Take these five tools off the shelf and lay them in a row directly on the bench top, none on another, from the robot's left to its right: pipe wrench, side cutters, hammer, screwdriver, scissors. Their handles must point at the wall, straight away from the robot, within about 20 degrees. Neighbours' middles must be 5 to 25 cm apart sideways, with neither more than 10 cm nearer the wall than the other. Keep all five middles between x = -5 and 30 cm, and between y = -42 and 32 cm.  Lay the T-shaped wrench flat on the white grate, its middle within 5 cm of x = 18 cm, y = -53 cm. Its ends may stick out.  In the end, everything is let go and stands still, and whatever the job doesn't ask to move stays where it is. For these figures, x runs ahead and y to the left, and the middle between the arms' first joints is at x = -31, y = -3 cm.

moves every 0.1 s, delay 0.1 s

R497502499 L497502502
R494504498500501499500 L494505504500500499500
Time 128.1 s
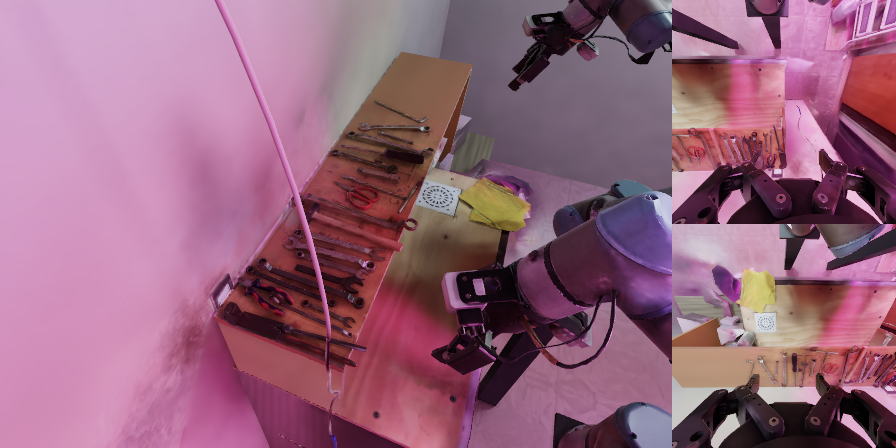C548 R610635491455588519460499408087 L537640321457589517459498409088

R480514493499502497460 L481515514499501497483
R467523488498504495460 L469524523498502495483
R448536481496505492460 L452538535497503492483
R433546475495507489490 L438547545496504490490
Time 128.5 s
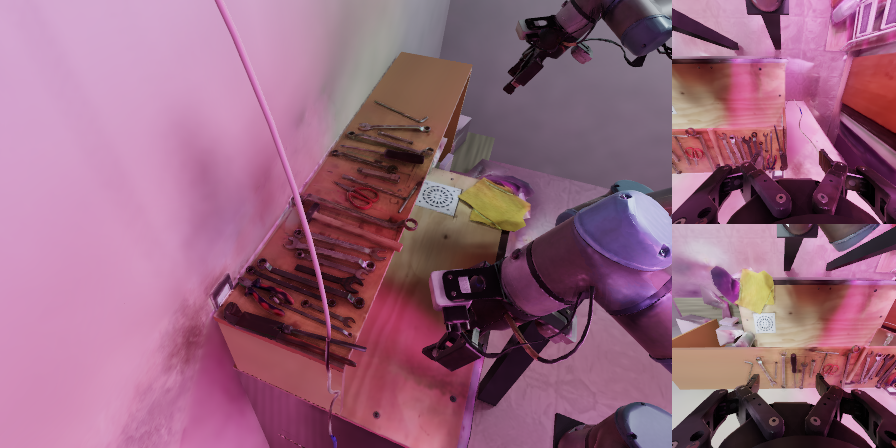C548 R607637489458589519459499409080 L533643324459590516458498409084

R422553471494508488463 L427555553495505489490
R415558467494509487477 L421561557495505488500
R411559466494509487489 L417564560495505487500
R409561464494509486489 L415565561494505487500
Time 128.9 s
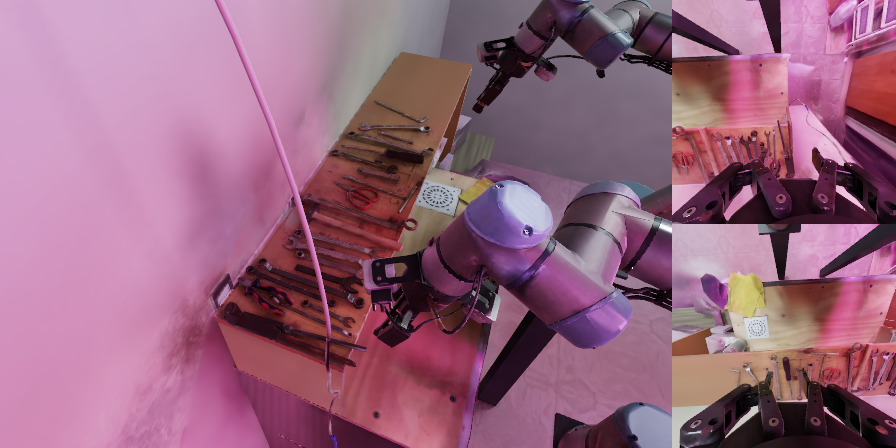C548 R589649484468593516453499412042 L517655336468594514455498411071

R408561464493509486500 L414565562494505487500
R407562463493510486500 L413565562494506487500
R407560463492510487500 L413563563494506487500
R406560463492510487500 L412562563494506487500
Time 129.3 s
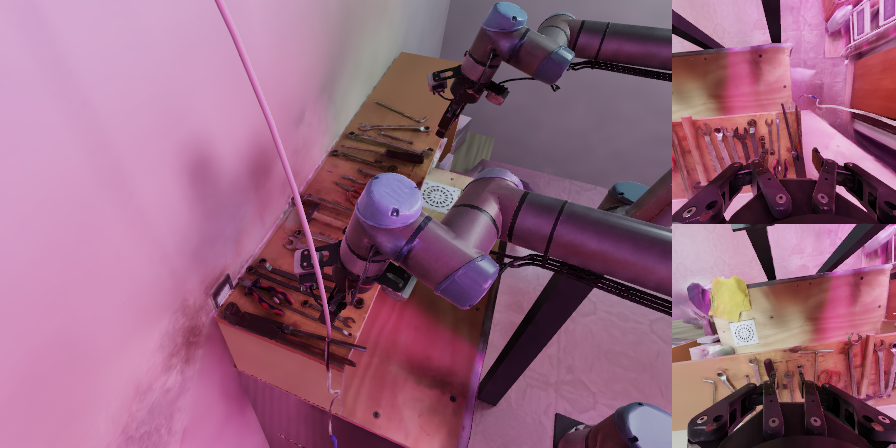C548 R567664475480597512446499416036 L497670351479597510451499413071

R406558463492510487500 L415559561494505488500
R405557463492509487500 L418556559494504489500
R409554465492508488500 L429548551496503491500
R413551466492508489500 L440540543497503493500
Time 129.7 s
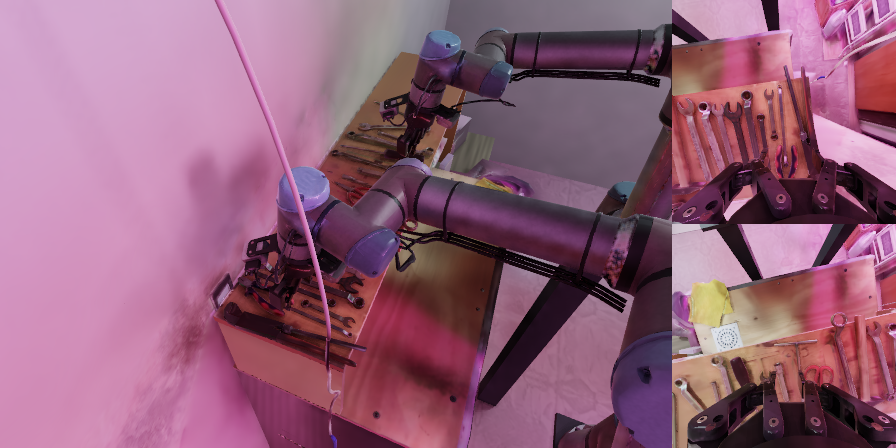C548 R545678467491599506440500420036 L476684366489599506447499415071

R426543471494506492500 L458529530498502496500
R438536475495505494500 L471520520499501497500
R456526482497503497500 L483512512
R470517488 L491507506
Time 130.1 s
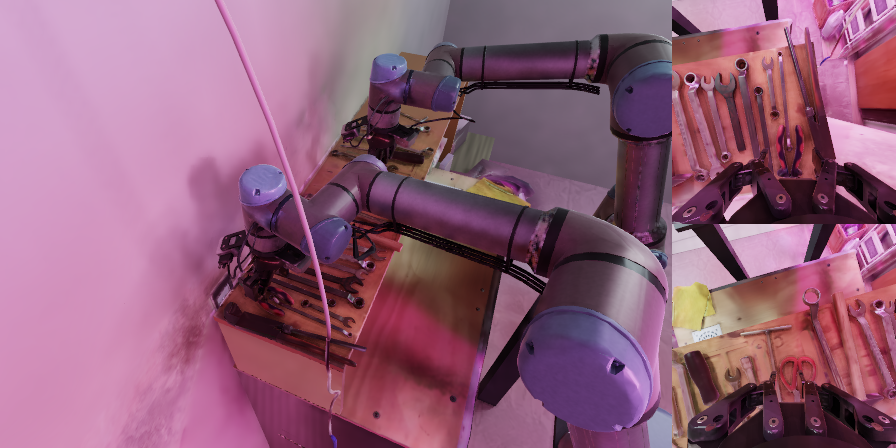C548 R528687461499600501436500423036 L465691374494600504445500416071

R483510493 L495503503
R490506496 L498502501
R495503498 L499501501
R497501499
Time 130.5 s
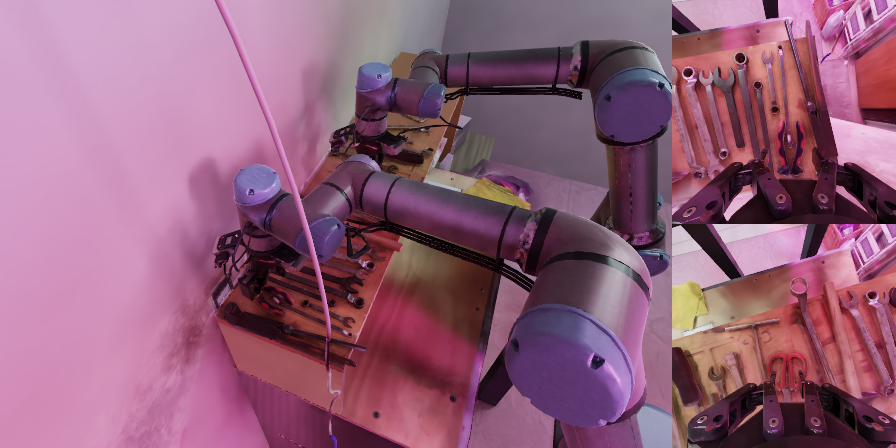C548 R521692458500600500435500424036 L463693375495600504445500416071

hold
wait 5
R501505499 L500504499499500499500
R502509499 L499509498
R502517499 L499512498498500498500
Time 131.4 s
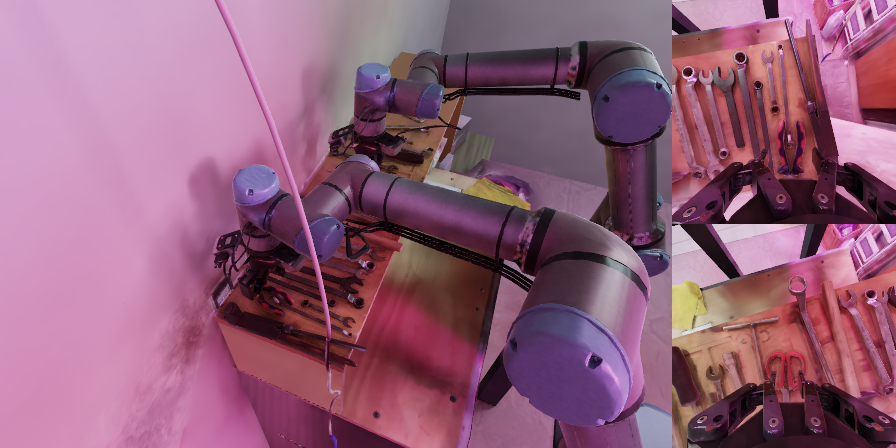C548 R520692458500600500435500424036 L463693376495600504445500416071

R502523499 L499514497498500498500
R502526499 L499518498
R501528499 L499521499
R501526500 L499521499
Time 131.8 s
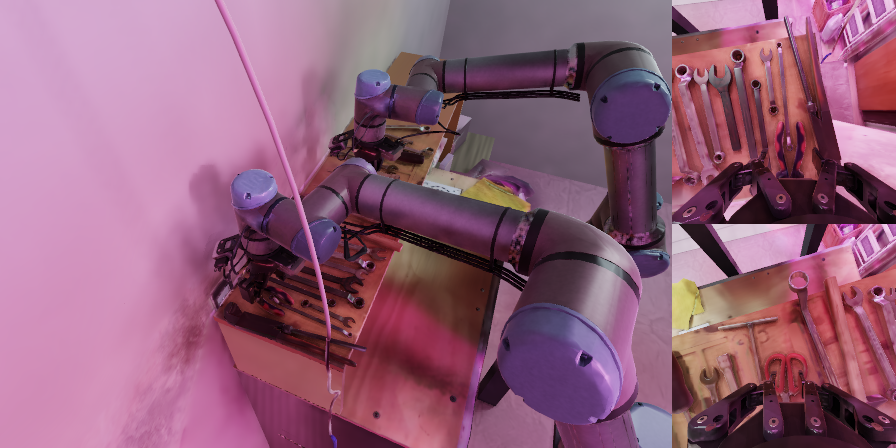C548 R520696458500600500435500424036 L463696375496600502446500416071

R501524500 L500522499
R501520500 L500519499
R501516500 L500516499
R501512500 L500511500
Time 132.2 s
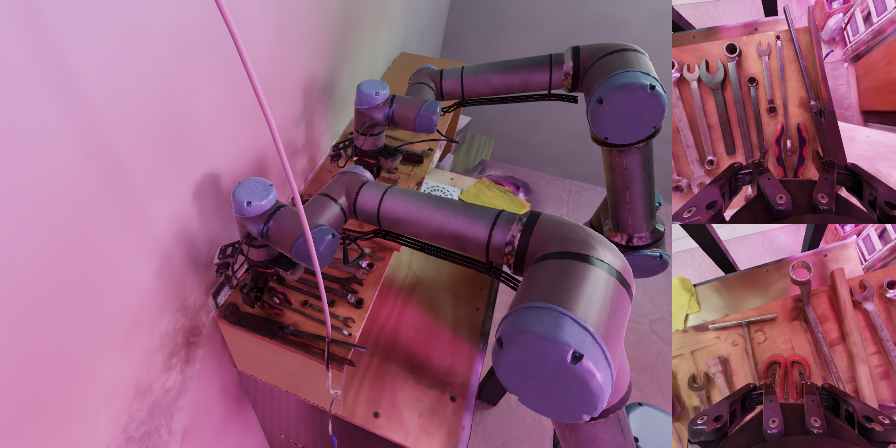C548 R520702458500600500435500424036 L463701375497600502446500416071

R501508500 L500507500
R501505500500500499464 L500503500500500500460
R501502500500500499464 L500501499500500500460
R501501500500500499464 L500500499500500500460
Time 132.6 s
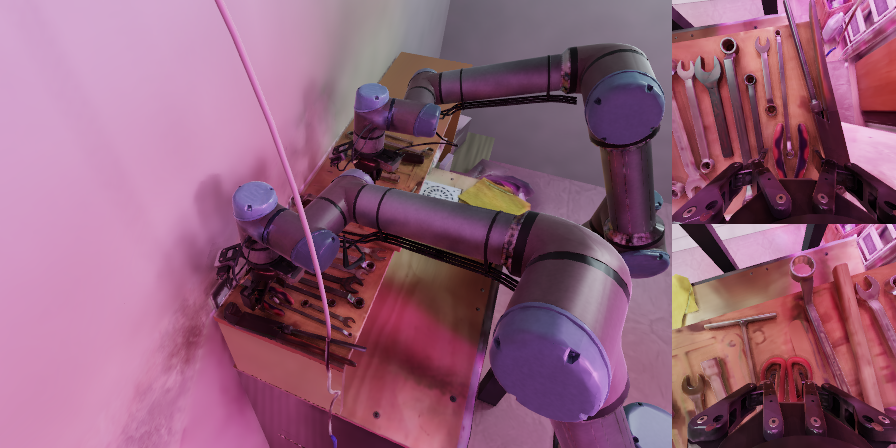C548 R520704458500600500435500424036 L463703375497600502446500416071

L500500499
R500499500500500500476 L500500500500500500460
R500499500500500500476 L501500500500500500460
R500499500500500500476 L501500500500500500460
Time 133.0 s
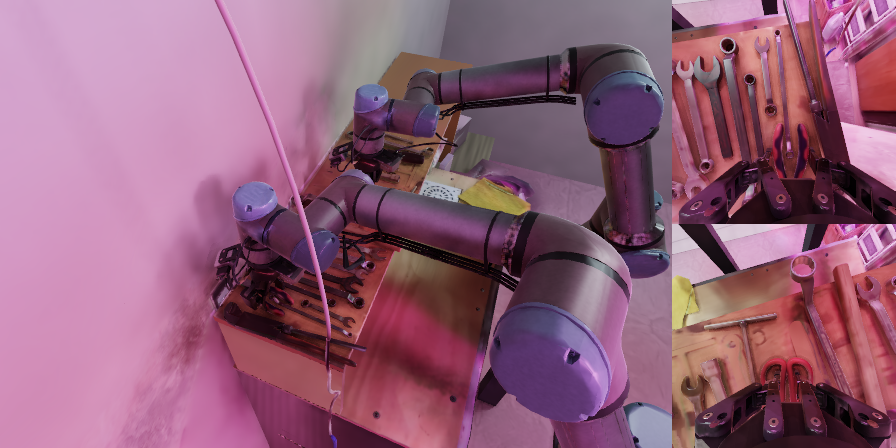C548 R521704457501600500435500424024 L463703375497600502446500416059

R500498500 L501499500500500500460
R500497500 L500498500
R500492500 L500492500
R500486500 L501486500
R502476499 L503476499
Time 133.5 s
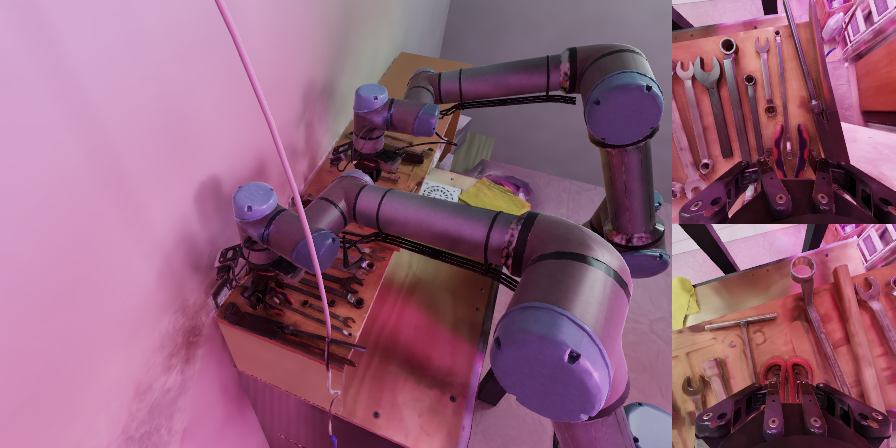C548 R521704457501600500435500424024 L463703375497600502446500416059

R504467498 L504466499
R510461496 L509459497
R514458494 L513456495
R514464494 L513462496
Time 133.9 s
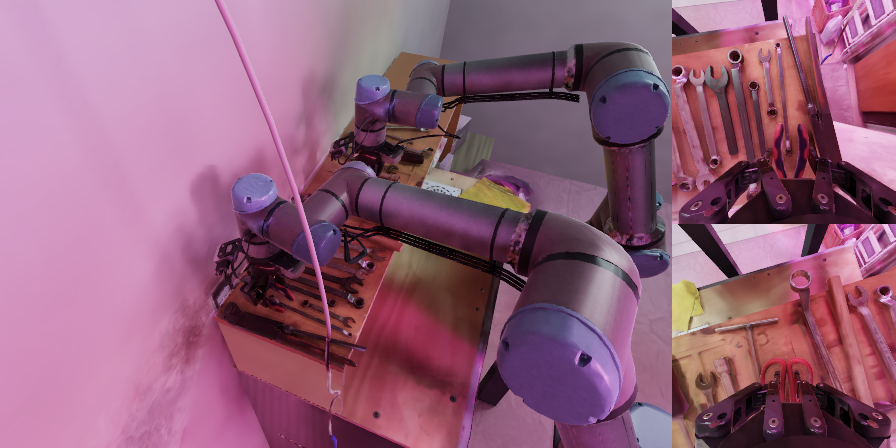C548 R522697457501600500435500424024 L464697374497600502446500416059

R513471495 L512469497
R509481496 L508479498
R505488498 L505486500
R503493499 L503491500
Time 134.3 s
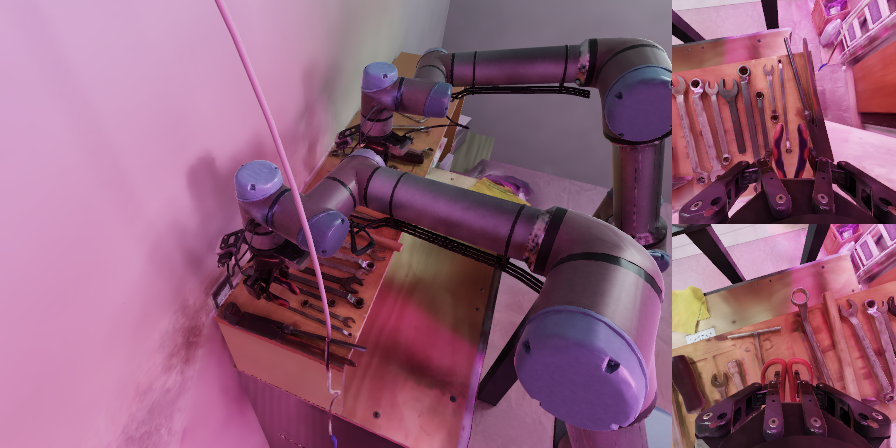C548 R525690456501600500435500424024 L467689373497600502446500416059

R501496499 L502495501
R501497499 L501496501
R500498500 L501497501
L501498501
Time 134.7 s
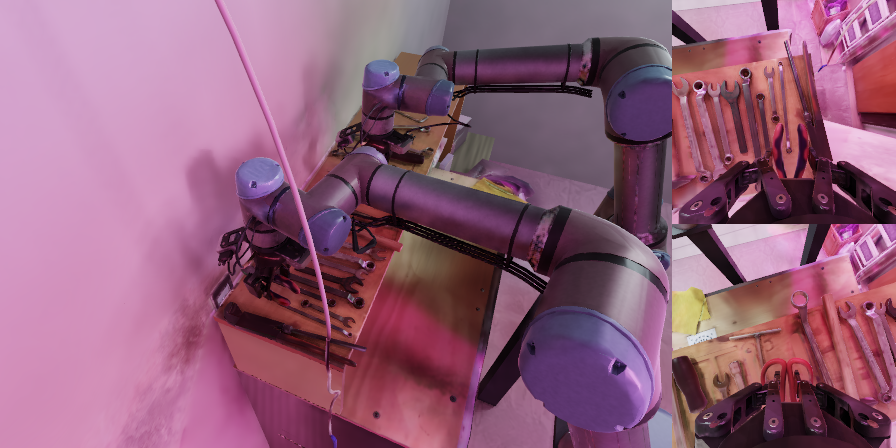C548 R525689456501600500435500424024 L467688373497600502446500416059

hold
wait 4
R504500500500502500490 L503500499500502500490
R508500500500503500490 L508500499500504500490
R525500502500513500490 L526500496500514500490
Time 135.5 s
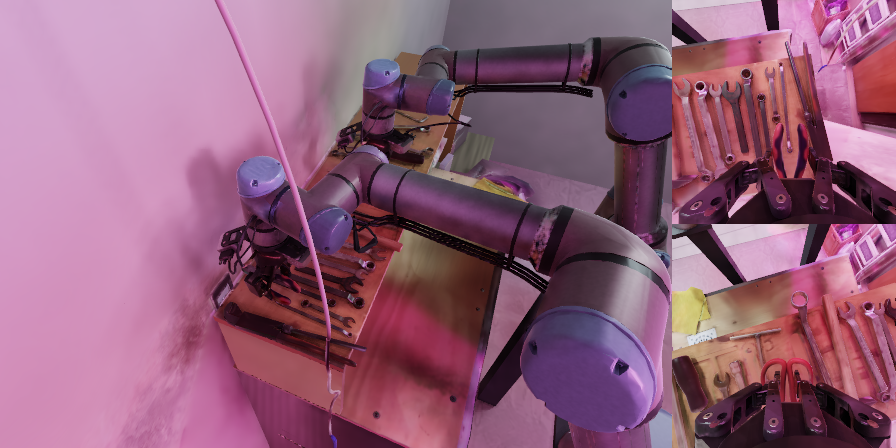C548 R525688455500600500434500425024 L468687373497600502445500416059

R541501503500522500490 L543499494500523500490
R565500504500537500490 L569499490500538500490
R584499505500548500490 L589498487500549500490
R599500506500558500490 L605498484500559500490
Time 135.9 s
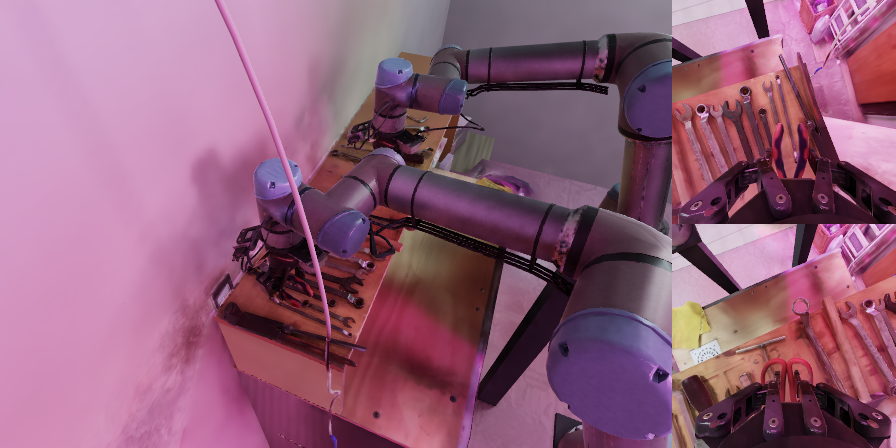C548 R534688456500600500423500437024 L477687371497600502431500427059

R608500506500563500490 L615498482500565500490
R611507508500567500490 L619499481500568500490
R611514510500568500490 L621501480500570500490
R607528513500569500490 L619510483500571500490
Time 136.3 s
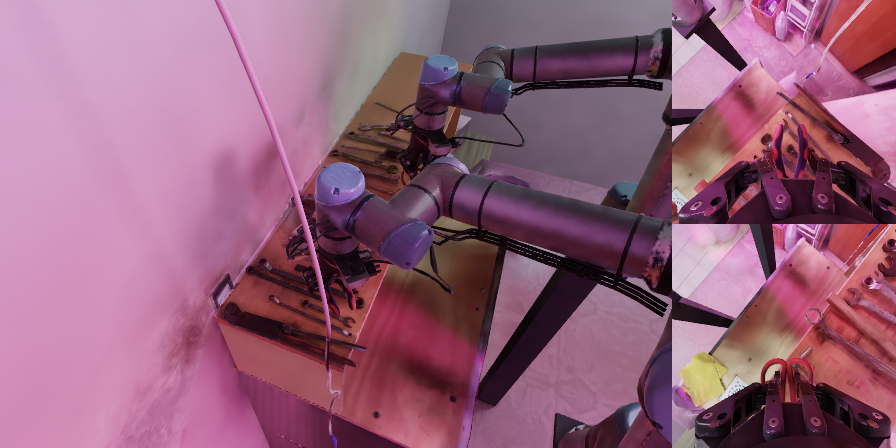C548 R558687458500600500402500482024 L504686367499600503404500471059

R602541516500569500490 L616520487500571500490
R595555518500570500490 L610537493500571500490
R589565520500570500490 L604552498500571500490
R574576518500570500490 L592568502500571500490
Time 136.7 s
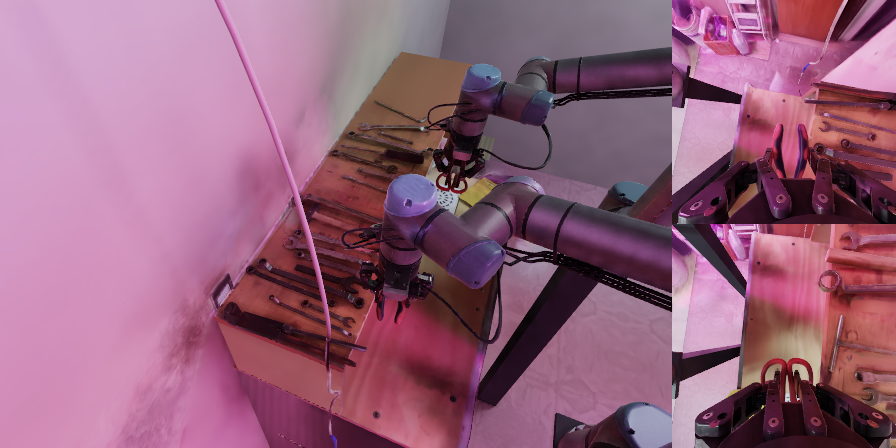C548 R583696462500600500408500539024 L532690364501600503405500530059

R561585516500570500490 L582580505500572500490
R542596511499569500490 L562593505500572500490
R526603508499569500490 L545602505500572500490
R514610505499569500490 L527611503500572500490
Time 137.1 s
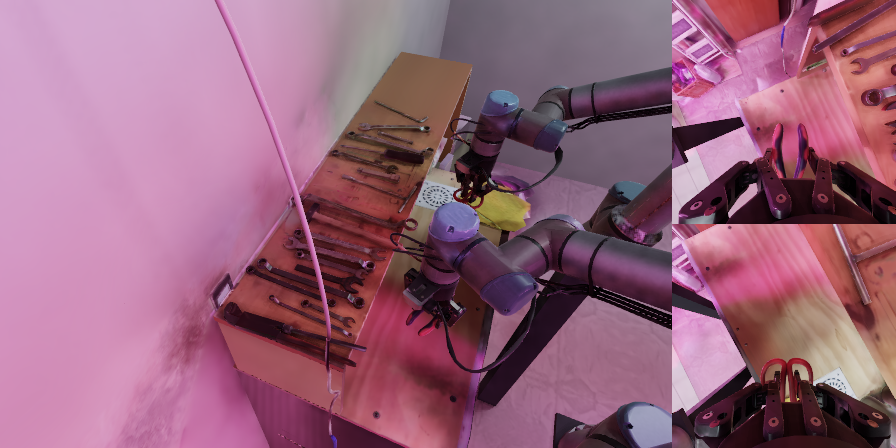C548 R597712466499600501439499579024 L550706365502600502432500574059

R505613503499569500490 L514618502500571500490
R498612502499566500490 L504619501500569500490
R493609503500562499490 L497619501500567500490
R484598506500551499490 L487609504500556500490
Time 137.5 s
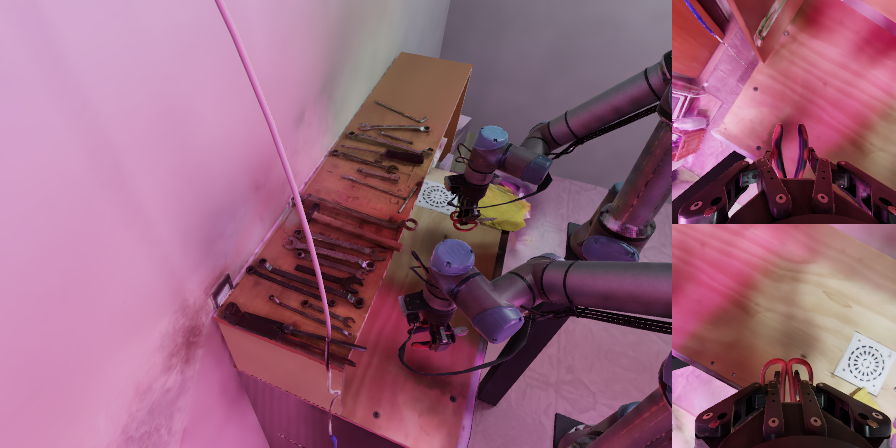C548 R599742468499600500499500600024 L556736367503600500493500600059

R476587509500540499490 L479599507499546500490
R473571511500526500490 L474582508499532500490
R470559512500516500490 L472568510499520500490
R476545509500508500490 L477552509500511500490
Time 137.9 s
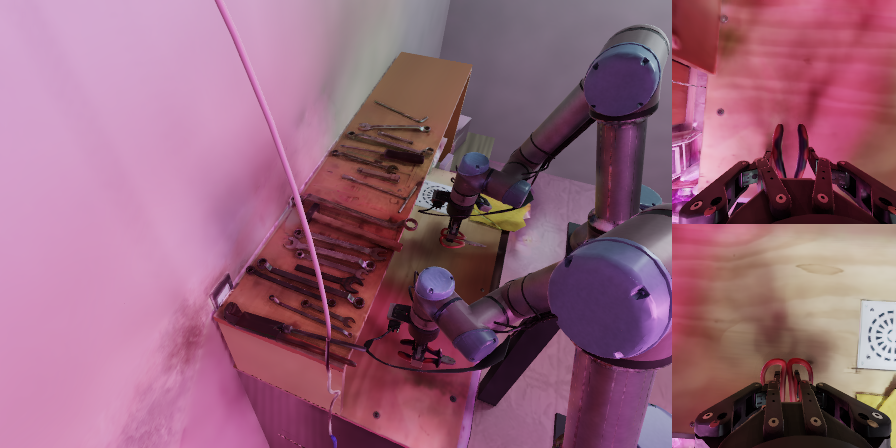C548 R594763470500600500535500594024 L552760368503600499533500594059

R483536507500504500490 L482540506500506500490
R490525504 L489528504
R495517502 L493519502
R498511500500500500514 L496512501500500500520
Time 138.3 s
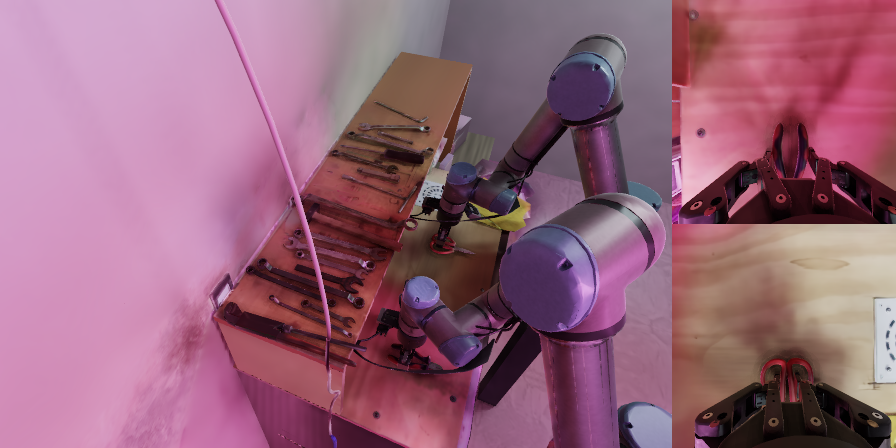C548 R589772472500600501540500592024 L548770370503600498540500592059

R499507500499500500513 L498507500500500500520
R500504499499500499513 L499504500500500500520
R500503499499500499513 L499502500500500500520
R501502499500500499507 L499502500500500500520
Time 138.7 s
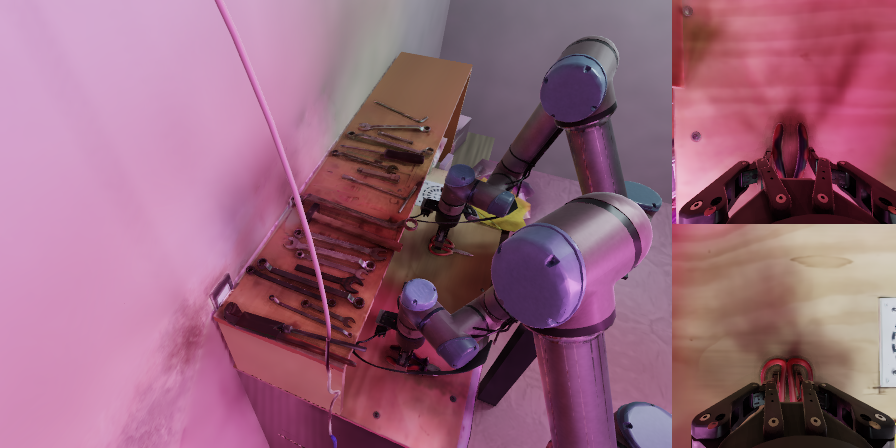C548 R588774472500600500540500592034 L547772370503600498540500592066

R501502499 L499501500500500500505
R501501499
hold
hold
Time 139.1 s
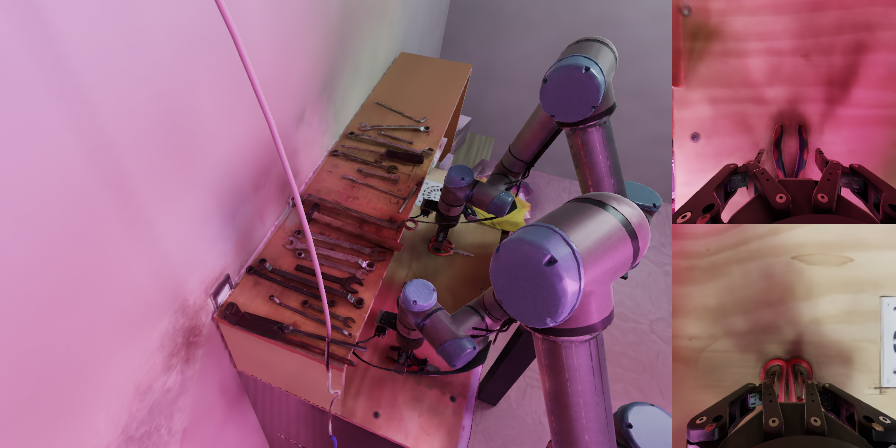C548 R588774472500600500540500592037 L547773370503600498540500592079

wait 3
R500498500 L500497500
R500495500 L500495500
R502484500500497501500 L503483502500497500500
R504473500500495501500 L505471505500494500500
R511457500500484501500 L516452513500482500500
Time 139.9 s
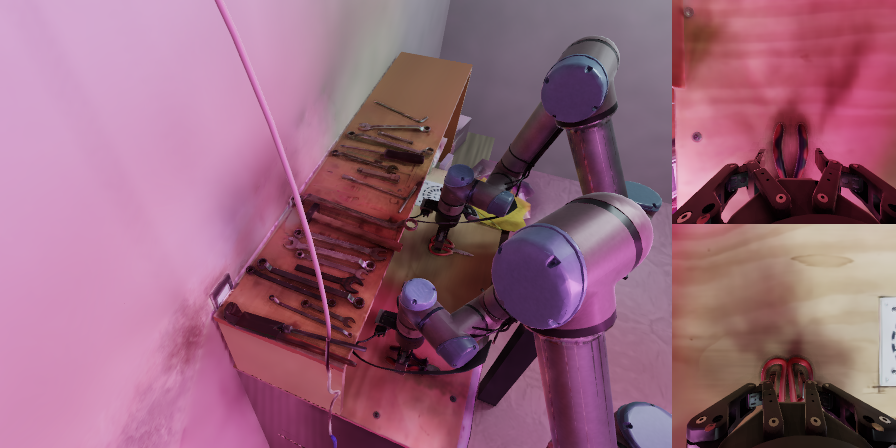C548 R589773472500600501539499592037 L547771370503600498540500592079

R517444500500474501500 L526438520500471500500
R526434501500460502500 L538424528500457500500
R533427500500449502500 L548416535500446500500
R536423501500441503500 L549408539500439501500
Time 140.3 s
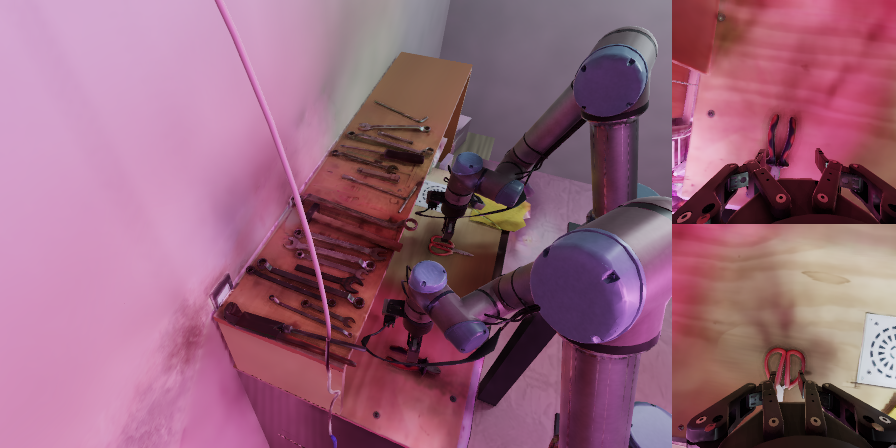C548 R592761472499600501520500598037 L552758375503600499519500598079

R536421501499437503500 L548402540500434501500
R531418502499434503500 L539396541500432501500
R525416503499433503500 L532391540500430501500
R518414505499433503507 L520389538500430501460
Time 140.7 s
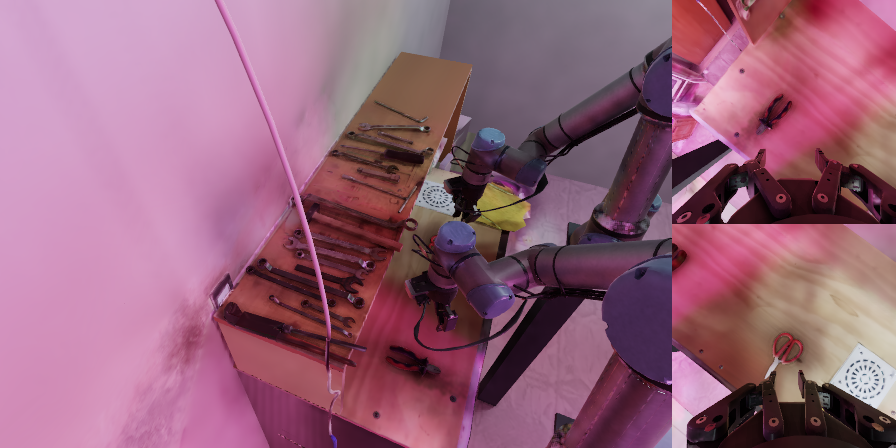C548 R599744473497600499476500597037 L562738383503600500473501596079

R512411507498432503507 L510388537500429501460
R506411508498432502507 L492390534499429501460
R502410509498432502507 L476393533499429501490
R492413511497432502500 L457404534499429500465
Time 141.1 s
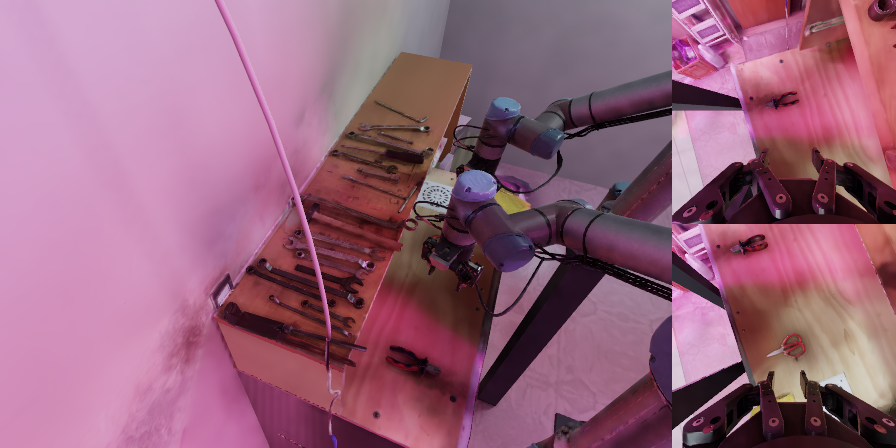C548 R604721474497600496423500564044 L566709394501600501419500559062

R484415513497432501500 L442415535499429500481
R472420516497432501500 L427438540499429500500
R463423518497432501500 L416457545499429500500
R454433521497432500500 L407478550499430500500
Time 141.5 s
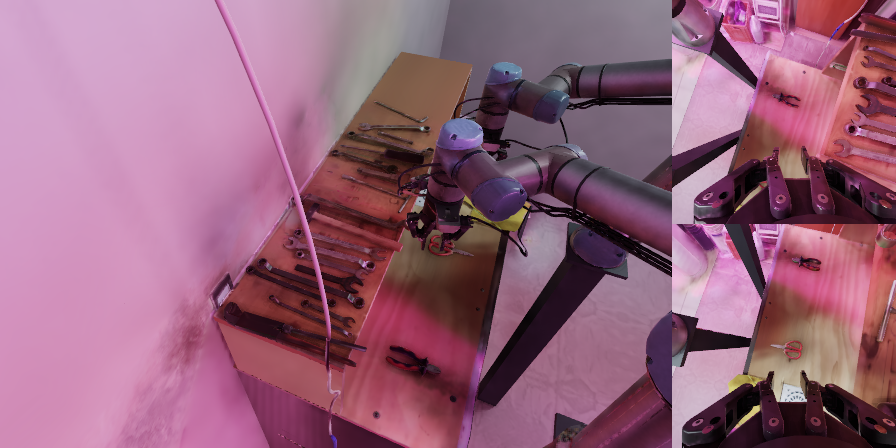C548 R600701477499600492401500512044 L553688403500600501400500503036

R448442524497432500500 L401492555499430500500
R440460529497432499500 L398503557499430500500
R434476533497432499500 L396508558499431500500
R428491536498433498500 L401513556499439500500
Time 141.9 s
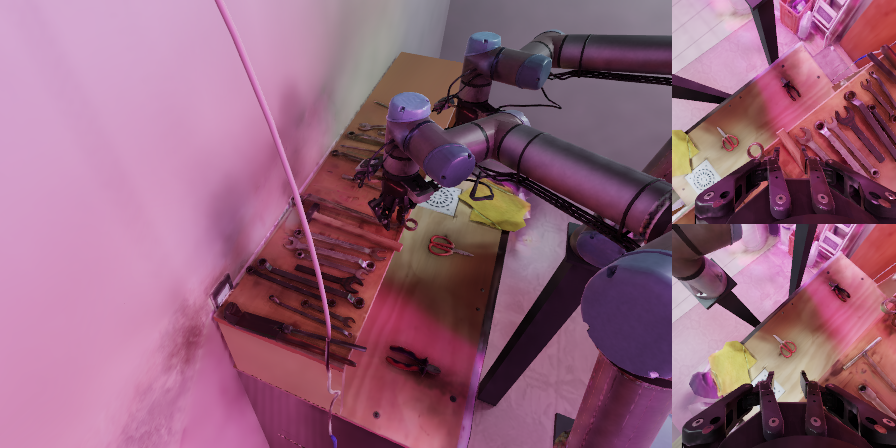C548 R588686483505599491410500456044 L530684416500600500415500447035

R425502538498434498500 L405516553499447500500
R425509538498442498500 L420517544500461500500
R426514537499450498500 L433518536500473500500
R435516532499464499500 L452515525500484500500
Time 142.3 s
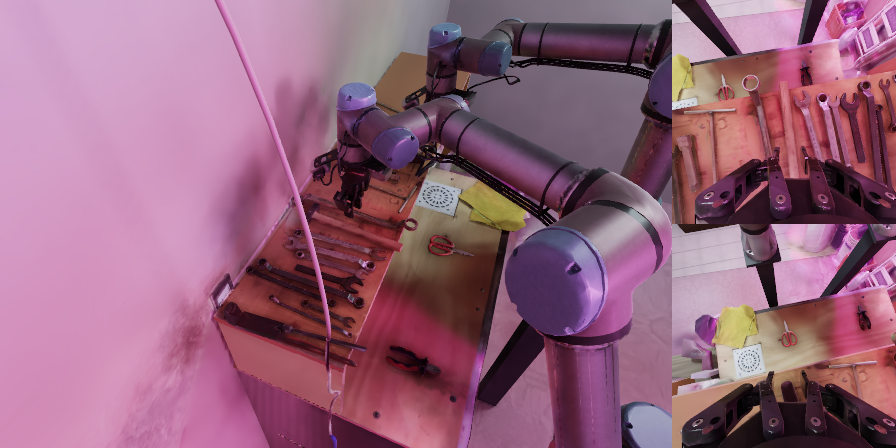C548 R571686493511599493445500416044 L508687429500600500447500415035

R443517527500475499500 L467512517500491500500
R458514520500485499500 L480508510500496500500
R470510514500492500500 L489505505
R482506508500496500500 L495503503
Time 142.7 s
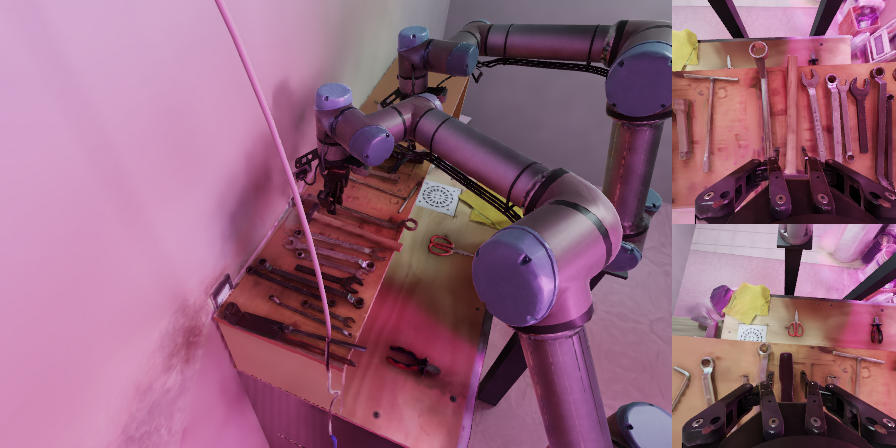C548 R557689499513599496468500405044 L498690434500600500456500410035

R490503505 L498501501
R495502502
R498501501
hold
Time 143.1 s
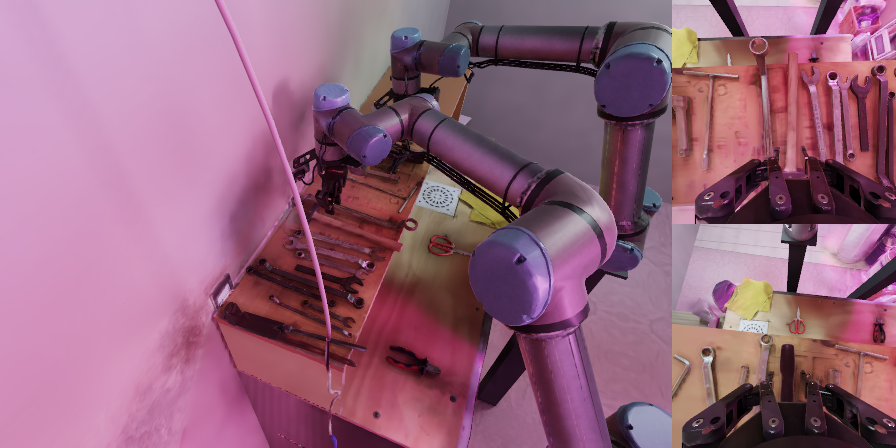C548 R554690501513599496470500405044 L498691435500600500456500410035

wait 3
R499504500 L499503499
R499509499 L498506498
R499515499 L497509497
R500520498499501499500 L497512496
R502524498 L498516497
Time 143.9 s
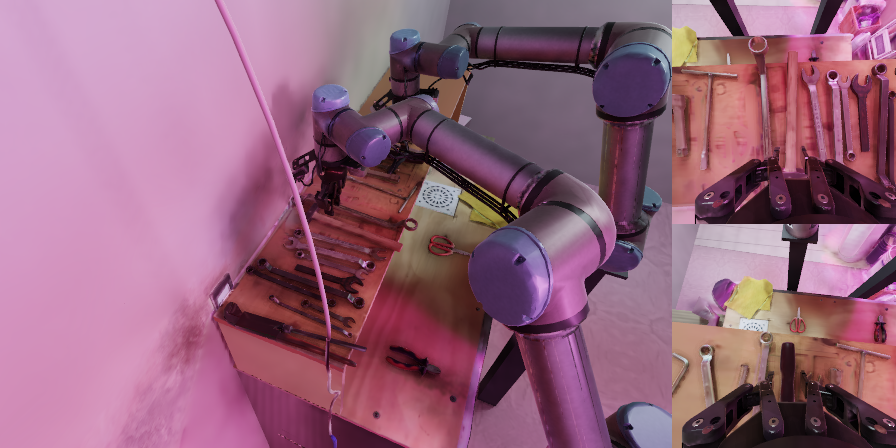C548 R553692501513599496470500405044 L497691434500600500456500410035

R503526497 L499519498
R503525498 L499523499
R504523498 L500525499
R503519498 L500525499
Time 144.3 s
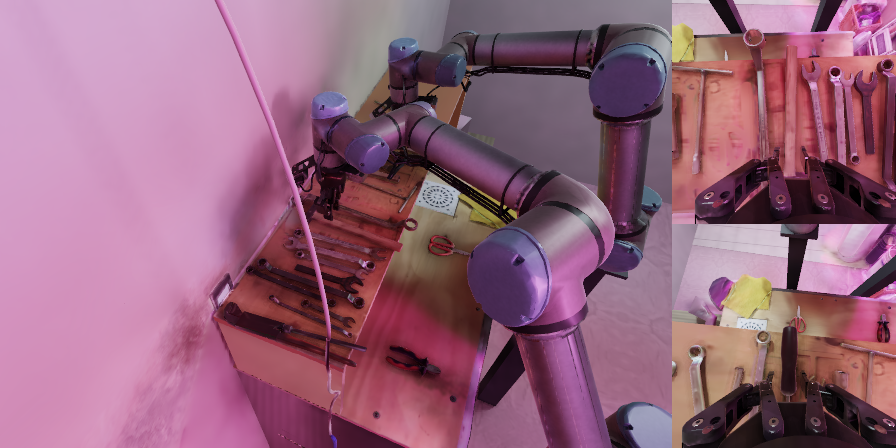C548 R553698501513599496470500405044 L497696434500600500456500410035

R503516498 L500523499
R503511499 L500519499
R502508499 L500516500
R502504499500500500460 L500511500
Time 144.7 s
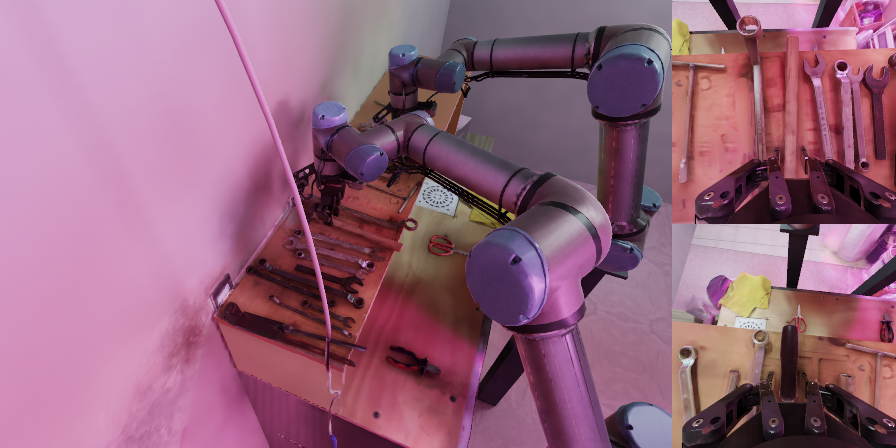C548 R554701500513599496469500405044 L497701434500600500456500410035

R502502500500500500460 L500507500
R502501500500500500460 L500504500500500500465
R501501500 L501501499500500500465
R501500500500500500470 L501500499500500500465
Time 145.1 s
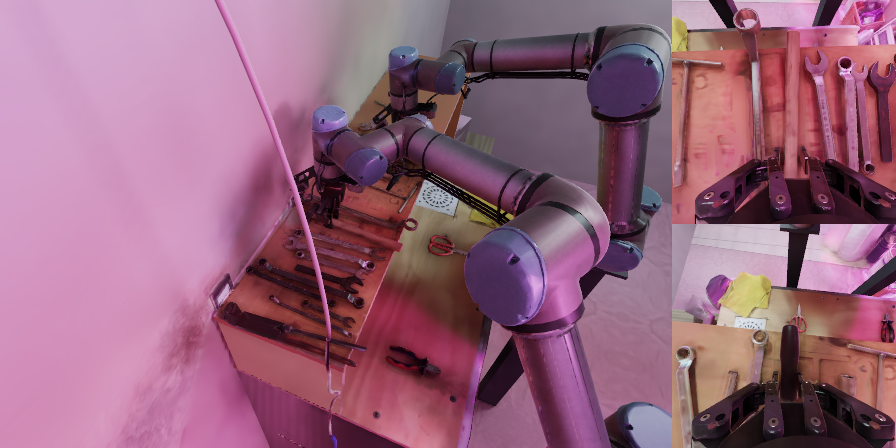C548 R554702500513599496470500405028 L497703434500600500456500410035

R501500500500500500475 L501500499
R501500500500501500475 L500499500500500500474
R501500500500501500475 L500499500500500500478
L500498500500500500478
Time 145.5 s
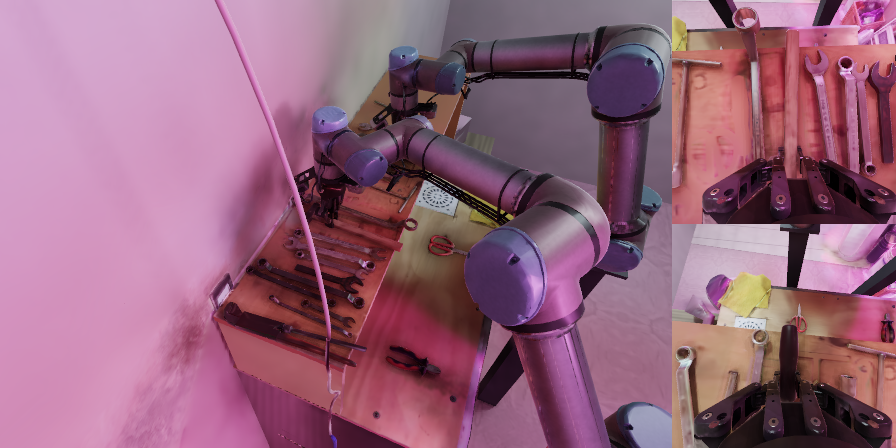C548 R554702500513599496470500405026 L497703434500600500456500410023

L500498500500500500478
hold
hold
R500499499 L500498499
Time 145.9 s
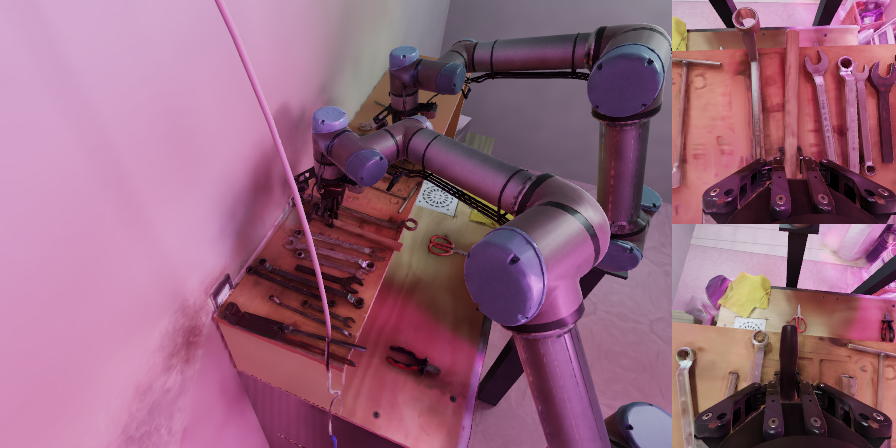C548 R554702500513599496469500405026 L497703434500600500456500410023

R500498499 L500498498
R500492499 L500495495500498500490
R500486500 L500493492
R502476499 L501481491
R504467499 L502471492
R509461496 L507460492
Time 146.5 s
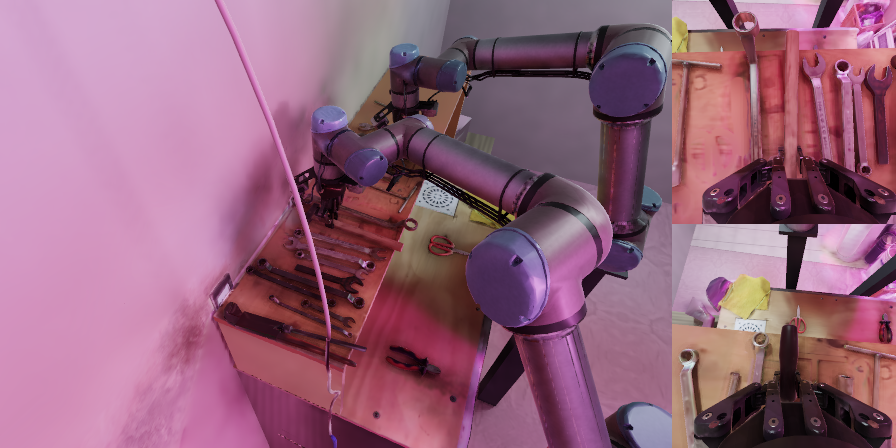C548 R555699500514599495469500405026 L497702432500600499457499410023

R513458495 L511452492
R513464495 L512456493
R511471496 L511464495
R507480497 L508475497
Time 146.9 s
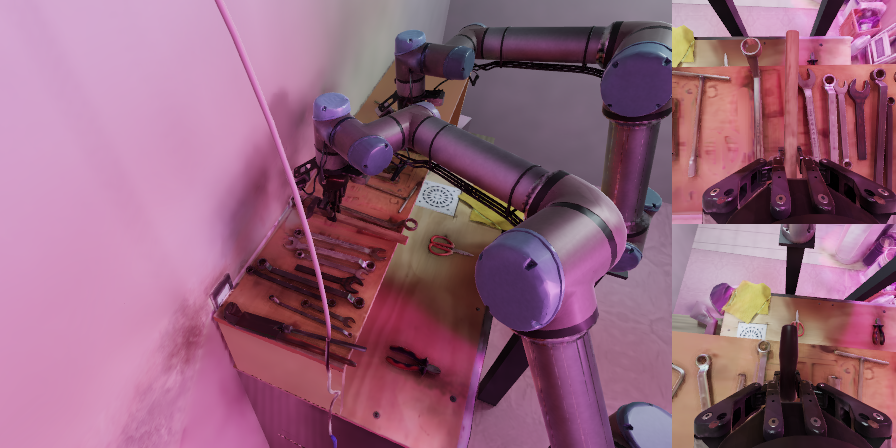C548 R557691499514599495469500405026 L499692430500600499458499409023

R504488499 L505484499
R502493500 L503491500
R500496500 L502494501
R500497500 L501496501
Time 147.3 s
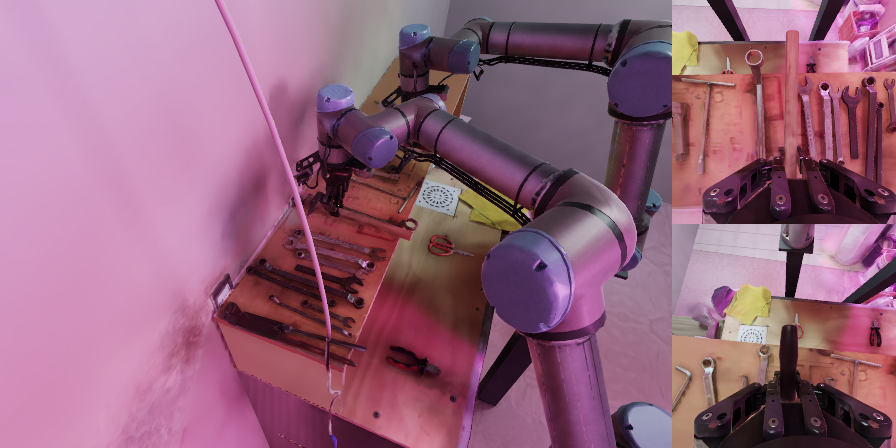C548 R559687498514599495469500405026 L500688429500600499458499409023

R499498501 L501498501
R499498501
hold
hold
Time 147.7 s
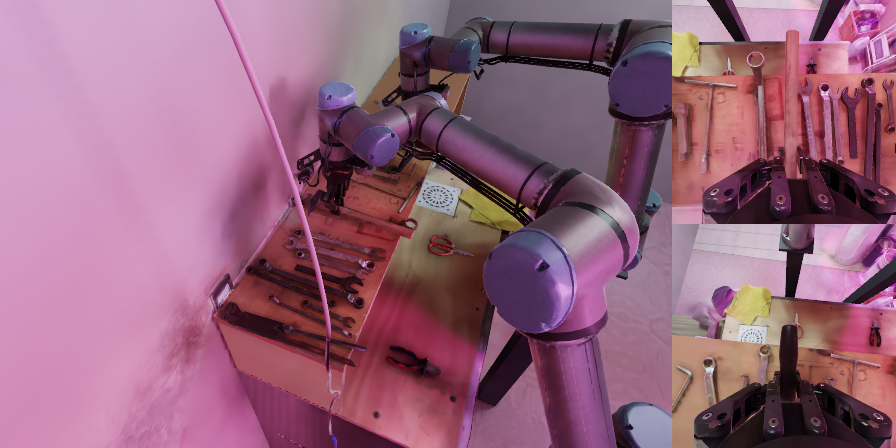C548 R559687498513599495469500405026 L500687430500600500458500409023

L499502500
L499502499
L499502499
L500502499
L500502499
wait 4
R502501497500501500490 L503500498500501500490
R503500494500503500490 L506500496500503500490
R511500482500513500490 L520499487500512500490
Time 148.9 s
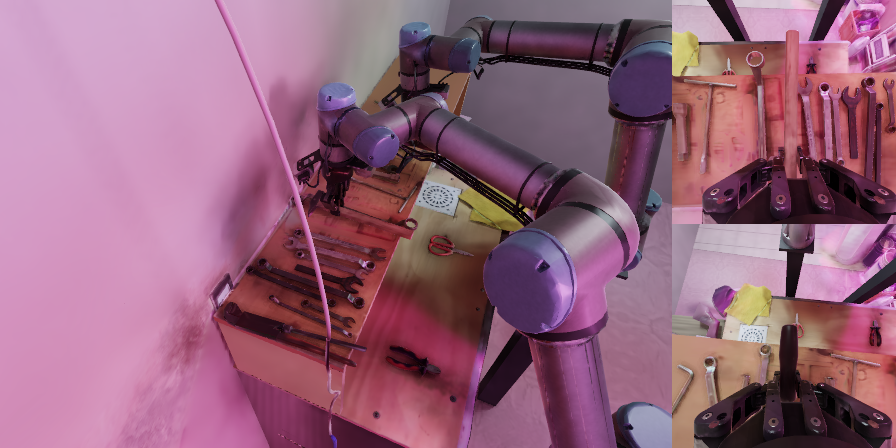C548 R559687498513599496469500405026 L500688429500600499458500409023

R517498471500522500490 L533496480500521500490
R526498454500537500490 L553495468500536500490
R534497441500549500490 L568496458500547500490
R540498431500558500490 L580496451501556500490
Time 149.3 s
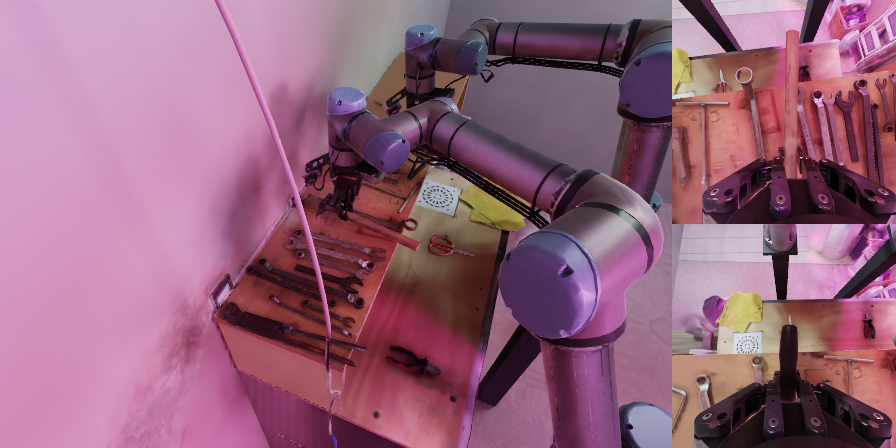C548 R562686492513599493453500412026 L507688425501600499444499417023

R543498425500564500490 L587496446501562500490
R544505423500567500490 L590496443501565500490
R543511423500569500490 L592496442501567500490
R541524426500570500490 L592500442501568500490
